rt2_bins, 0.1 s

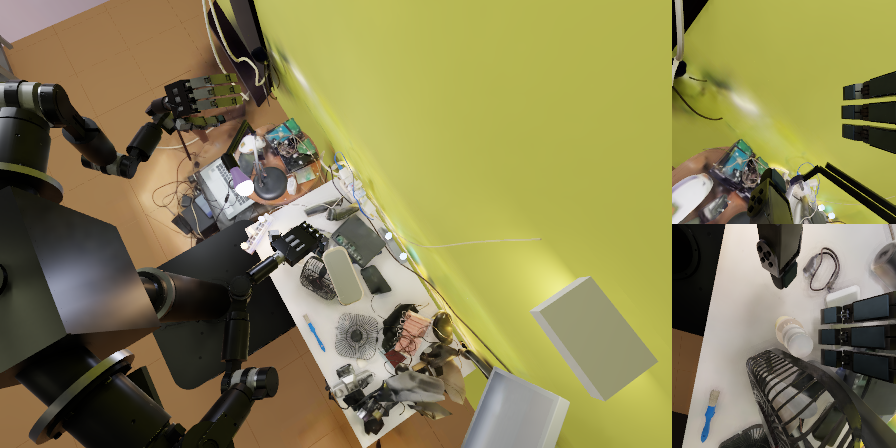R 377 -58 55, -30 -23 -93, -89 43 18, 67, tips -112 -57 137, -125 -132 137, -100 -151 138, -76 -171 130. L 416 444 295, 78 2 -63, 63 -1 78, 114, tips -112 41 144, -161 174 130, -136 197 129, -109 216 121. Camera 393 -329 1278, 13 22 -97, 85 -52 0

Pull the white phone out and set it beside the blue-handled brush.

0 133 128 127 125 125 130 110 128 128 128 128 128 128 128 128 128 128 128 128 128 128 128 128 128 128 0 128 128 128 128 128 128 128 128 128 128 128 128
